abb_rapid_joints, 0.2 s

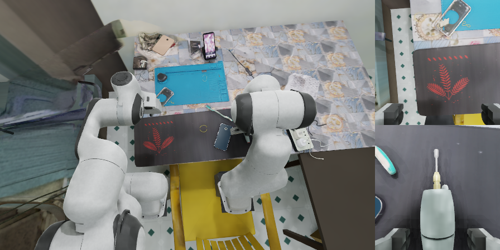R joints 9 18 -14 -155 119 172 -86, 300 -327 25, 20 3 -98, 15 -99 0, 58. L joints -1 -37 -1 -159 0 120 45, 323 222 288, -5 1 -100, -3 -100 -1, 78. Camera -25 14 1106, 33 0 -95, -6 -100 -2
T_ROB_R: MoveAbsJ [8.9,17.6,-14.1,-155.0,118.9,172.1,-86.2], vmax, fine, tool0;
T_ROB_R: g_MoveTo 57.6;
T_ROB_L: MoveAbsJ [-0.9,-37.3,-0.8,-159.4,0.1,119.6,44.9], vmax, fine, tool0;
T_ROB_L: g_MoveTo 77.7;

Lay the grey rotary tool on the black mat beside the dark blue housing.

T_ROB_R: MoveAbsJ [5.9,0.4,-10.0,-167.4,86.6,177.4,-54.3], vmax, fine, tool0;
T_ROB_R: g_MoveTo 57.9;
